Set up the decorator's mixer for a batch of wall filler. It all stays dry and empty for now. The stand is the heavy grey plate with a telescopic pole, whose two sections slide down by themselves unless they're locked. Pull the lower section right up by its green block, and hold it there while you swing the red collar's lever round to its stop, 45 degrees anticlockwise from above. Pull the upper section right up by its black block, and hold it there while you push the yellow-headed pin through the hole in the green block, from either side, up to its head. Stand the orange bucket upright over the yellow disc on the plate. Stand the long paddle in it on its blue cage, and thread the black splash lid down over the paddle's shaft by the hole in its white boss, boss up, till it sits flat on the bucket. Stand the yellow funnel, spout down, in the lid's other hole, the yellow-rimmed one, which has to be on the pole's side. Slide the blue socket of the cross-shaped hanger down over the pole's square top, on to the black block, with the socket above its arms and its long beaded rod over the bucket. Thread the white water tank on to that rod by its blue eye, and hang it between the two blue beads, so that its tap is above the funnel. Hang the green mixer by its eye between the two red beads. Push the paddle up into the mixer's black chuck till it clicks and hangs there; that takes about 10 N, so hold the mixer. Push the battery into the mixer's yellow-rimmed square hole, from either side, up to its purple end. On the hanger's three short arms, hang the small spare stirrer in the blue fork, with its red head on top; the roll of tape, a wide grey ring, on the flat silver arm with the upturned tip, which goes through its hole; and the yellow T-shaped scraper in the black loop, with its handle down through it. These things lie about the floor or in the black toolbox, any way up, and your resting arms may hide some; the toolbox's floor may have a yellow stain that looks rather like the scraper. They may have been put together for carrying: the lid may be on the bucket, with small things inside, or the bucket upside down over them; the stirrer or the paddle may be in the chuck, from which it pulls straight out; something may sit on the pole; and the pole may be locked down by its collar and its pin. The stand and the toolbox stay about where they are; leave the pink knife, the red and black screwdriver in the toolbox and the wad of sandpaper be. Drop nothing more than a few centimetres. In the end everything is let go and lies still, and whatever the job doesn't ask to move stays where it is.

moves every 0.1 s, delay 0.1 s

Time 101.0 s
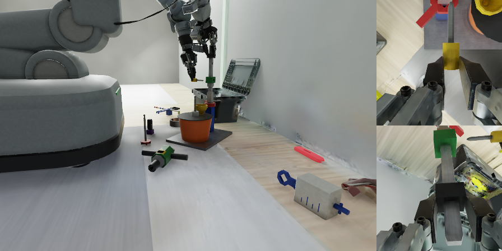C516 R525497507527586543417499555028e522400392 L507521515519597482445496417015e451400593

R500496501 L504499501488499508490e503482499
R500496501 L506498503485499510490e508480496
R500496501 L507498506485499510490
R500496501 L507500507485499511490
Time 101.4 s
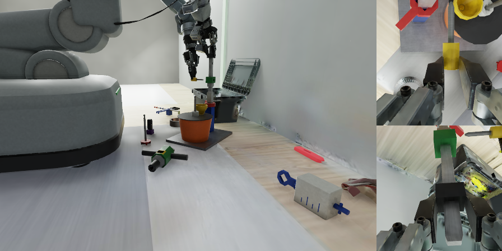C516 R525497507527586543417499555028e522400392 L507520513506592462447471420015e452396592

R500496501 L506501504484499511490
R500496501 L505503505486499510490e521498489
R500496501 L504503505487499510490e524497486
R500496501 L504502506491499507490
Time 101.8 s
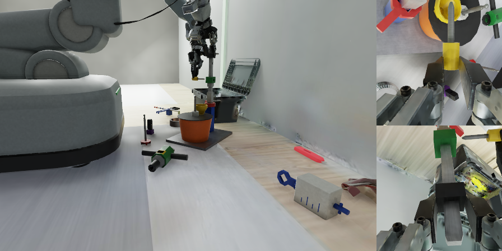C516 R525497507527586543417499555028e522400392 L508519513492581442453445431015e457396590

R500496501 L505503506495498504490
R500496501 L500503502497499502490e509499494
R500496501 L500502500e508497495
R500496501 L500501502
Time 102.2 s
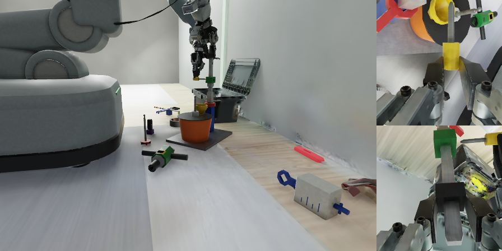C516 R525497507527586543417499555028e522400392 L509520514489576436457438434015e461396587

R500496501
R500496501
R500496501
R500496501
R500496501
R500496501
R500496501
R500496501 L503500499500501501490
R500496501 L506500498
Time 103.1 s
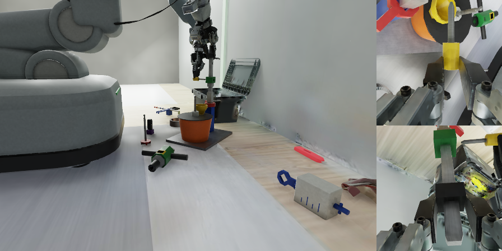C516 R525497507527586543417499555028e522400392 L510519514488576436457438435015e462395586

R500496501 L508501497501501500490
R500496501 L507501496e516493488
R500496501 L508501494e518491486
R500496501 L507501497
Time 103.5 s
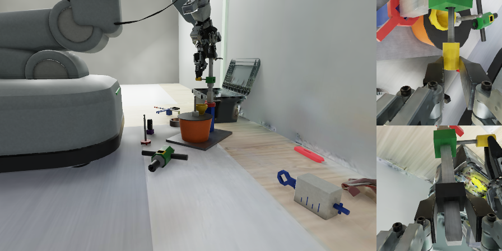C516 R525497507527586543417499555028e522400392 L513520512488576436457438435015e467394583

R500496501 L507501496
R500496501 L507501496
R500496501 L508500495e512496489
R500496501 L508500495e514494487
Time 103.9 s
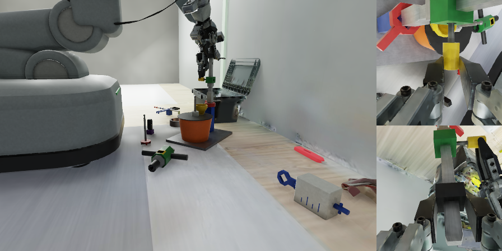C516 R525497507527586543417499555028e522400392 L516520511488576436457438435015e471393580

R500496501 L507501497
R500496501 L505501497
R500496501 L505501497
R500496501 L505501497e509497491
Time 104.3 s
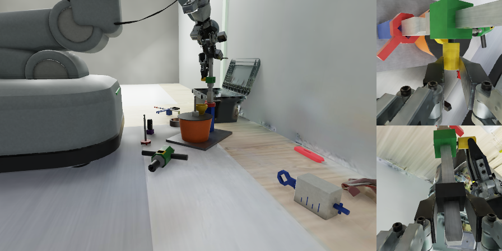C516 R525497507527586543417499555028e522400392 L519520509487576436456438435015e474392576

R500496501 L505500497e510495489
R500496501 L506500497
R500496501 L506500497
R500496501 L505500497
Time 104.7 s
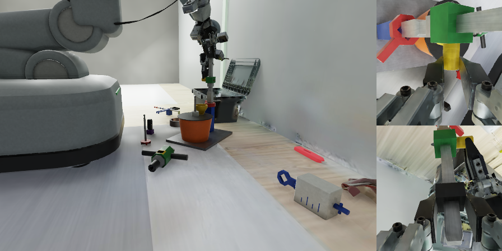C516 R525497507527586543417499555028e522400392 L519520508486576436457438435015e477391573

R500496501 L505499498
R500496501 L505499498
R500496501 L505499497
R500496501 L505499497
R500496501 L505500498
R500496501 L505500498
R500496501 L505499498
R500496501500500499523 L505499498500500499518
R500496501500500499523 L505500498500500499518
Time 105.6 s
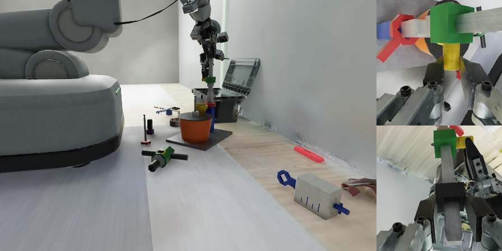C516 R525497506527586542417499555028e522400392 L519520508486576437457438435016e477391573

R500497502501500499520 L505499498499500499515
R501499501501500500506 L501500499500500500505
hold
hold
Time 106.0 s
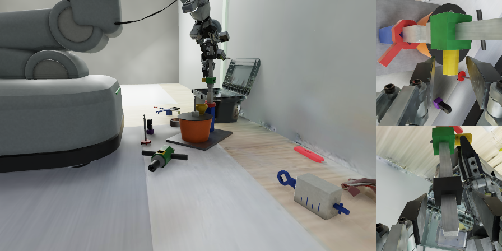C516 R524496507528586543417499555049e522400392 L521520508487576436456438435032e478391573

L499500498
L499500498
hold
R497489495 L501491507
R493478490 L503482516
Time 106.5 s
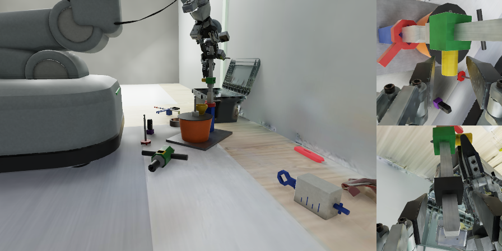C516 R524496506528586543417499555049e522399391 L521519508487576436457438435032e477390573

R490467486500500501500 L502478527501497498500
R487463484501500502500 L498481533503494498500
R485470485505501508500 L484495536506488496500
R482480486507502515500 L475507535509483495500
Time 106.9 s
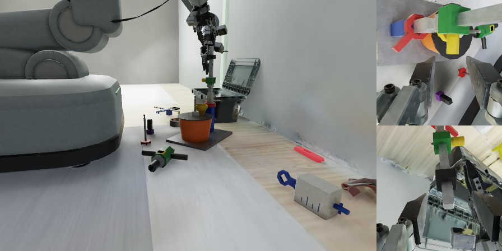C516 R520484501524586544417495556049e519394382 L521512518494578438459442430032e469384579

R480486484509504521500 L461516534509480495506e445488533
R478487484510505524500 L459518532510479494506e440495532
R476491482510506525505 L455521533510478494508
R476492483510506525505 L456522530510478494506
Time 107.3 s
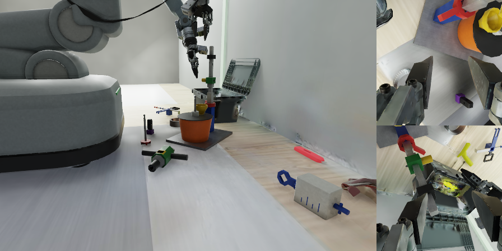C516 R510478494500583555427462557049e511395365 L509519536519587454478458412037e447381592

R475495482510505525505e476507467 L455524529510478494508
R476497483510505525500e476507471 L455526528509478494505e437527515
R475501481509506525500 L454528528509478494507e445530511
R475502482509506525500 L455530528510477494505
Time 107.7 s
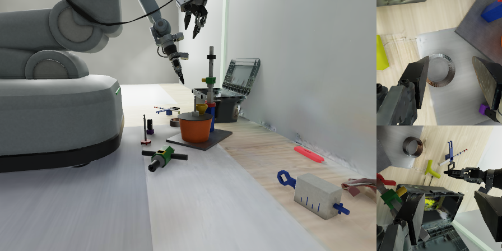C516 R500474488476569568450431552054e501399352 L494529551540589478505474403045e424388600

R473502483509505526505 L455532528510477494507
R474503483509505526505 L453535528510478495505
R476504483508505525500 L454537530510479495500e520537498
R477504484508505524500 L457537531511479495500e519547495
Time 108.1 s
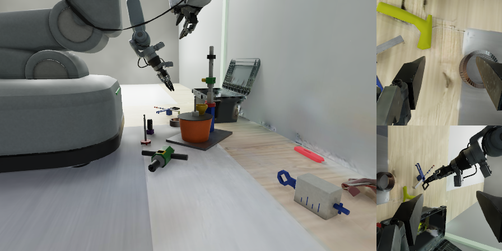C516 R489473482459546579483411543058e493404344 L478541565553585508536487407052e420400601

R479503486507504521500e500494499 L461536531510479496500
R481504486506503519500 L467533527509482496500
R486503489504503515500 L473530529509483495500e440552490
R489505491502502511500 L473529536510480494500e431552483
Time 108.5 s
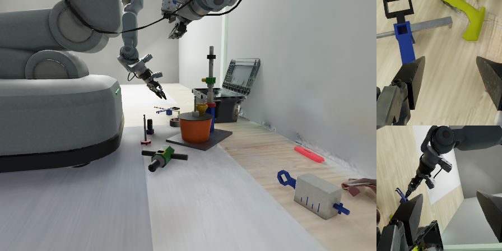C516 R481472477454523586512406532059e492404343 L466553575553578533558495418052e419419598

R494502496501501506500 L474526536509481495500e436546480
R498502498 L474523534509483496500e445540478
Re506493505 L478515526506488498500e464523485
Re506493505 L487506514502495500500
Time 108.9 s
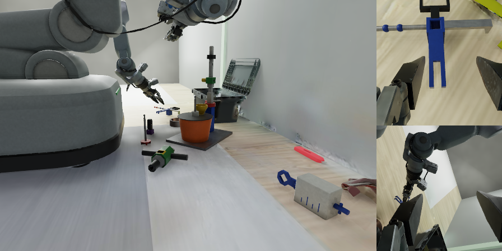C516 R479473475454518587520407530059e493403344 L459561584550571550572498431052e401433593

L499500505
L500499502
L499500502
L499500502
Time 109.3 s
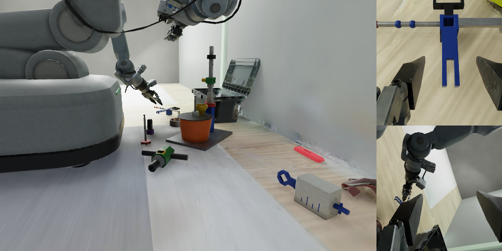C516 R479473475453518587520407530059e494401345 L458562586549570552574498432052e398435592

L499500502
L499500502
L499500502
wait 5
L505506504
L510512508
L516517511
L518519513501500500500e493518489
